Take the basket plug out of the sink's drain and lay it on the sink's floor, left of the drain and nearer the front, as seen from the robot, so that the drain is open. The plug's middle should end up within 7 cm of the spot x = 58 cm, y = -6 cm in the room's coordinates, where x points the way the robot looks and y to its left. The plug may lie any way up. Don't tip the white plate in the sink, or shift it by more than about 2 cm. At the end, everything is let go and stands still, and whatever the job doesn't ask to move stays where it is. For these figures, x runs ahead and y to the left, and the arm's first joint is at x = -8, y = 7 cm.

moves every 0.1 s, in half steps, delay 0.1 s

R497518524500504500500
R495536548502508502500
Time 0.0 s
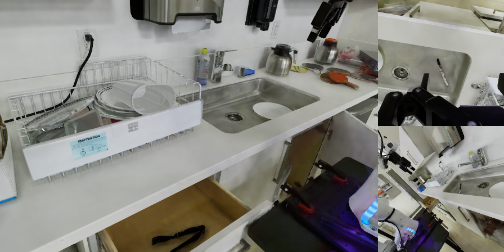C530 R597535443487598516431502428088e668476329

R494552568502510502500
R495564582502512502500
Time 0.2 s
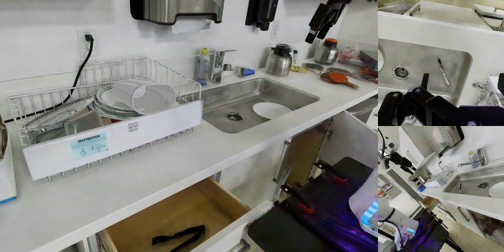C530 R597537446486598517430502429088e667474331

R495566586502512502500
R495566590502514500500
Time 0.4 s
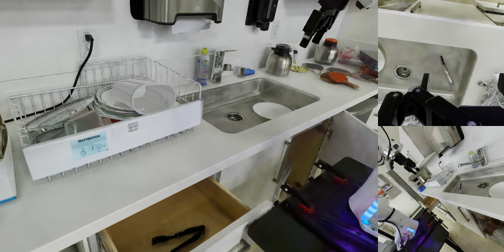C530 R596542451485597517428502431088e665472334

R495564590504514500500
R495564590504514500500
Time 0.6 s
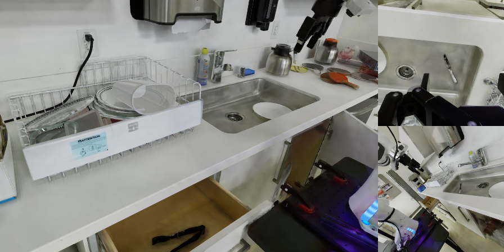C530 R595547456485597518426501433088e661469339

R497560590504514500500
R498560592504514500490
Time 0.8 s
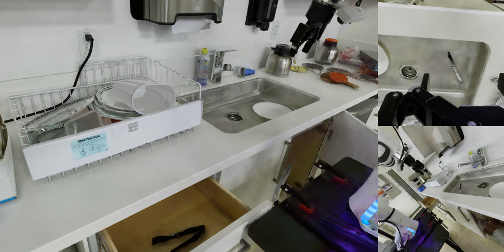C530 R594552462485597519424501435088e658466344

R496558594504514500490
R496554592504512500492
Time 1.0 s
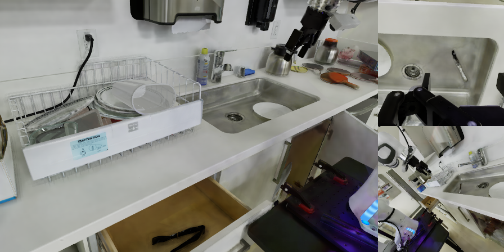C530 R594557467485597520422501438082e654464350

R494556593502512500491
R492556593502514502491
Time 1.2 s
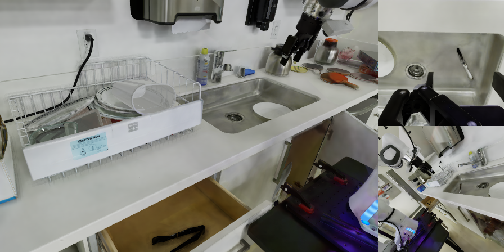C530 R594561473486597522420502440077e651462355

R489554589502514502493
R487556589502514502492
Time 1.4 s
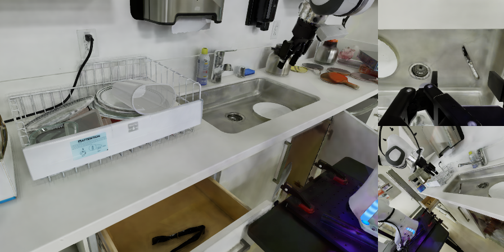C530 R594565478487597523419502442068e647461361

R485558591502512502491
R483554587502512504493
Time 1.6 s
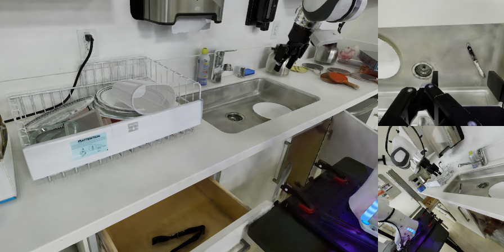C530 R594570483487596523417502445063e643461367

R483556587502512504491
R483558589504510504491
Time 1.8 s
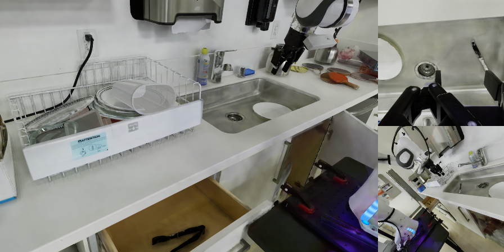C530 R593574489487596524415502448059e638461374

R483556585504508502493
R485558587504508502492
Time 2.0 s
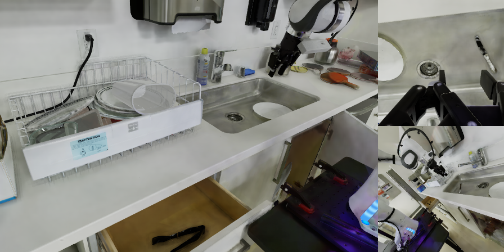C530 R592579494487596525413501451051e634462379

R483560589504508502491
R485556587504508502493
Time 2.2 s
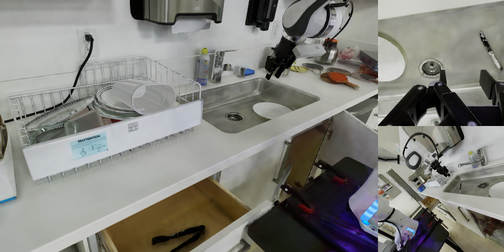C530 R592583498487596526412501453046e630463385

R485560589504508500491
R485562591506508500491
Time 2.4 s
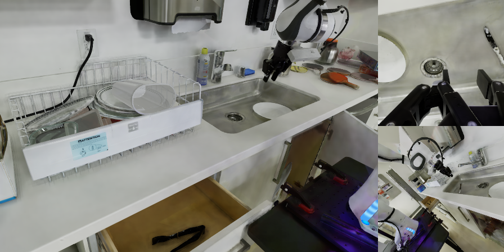C530 R591587503488596526410500456041e626465391

R485562589506508502493
R485564589506508502500
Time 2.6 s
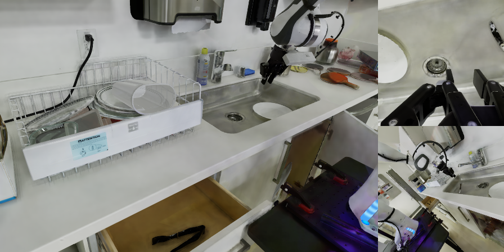C530 R590592508488596527409501458033e622468396

R485566589506508502500
R485566591504508502500
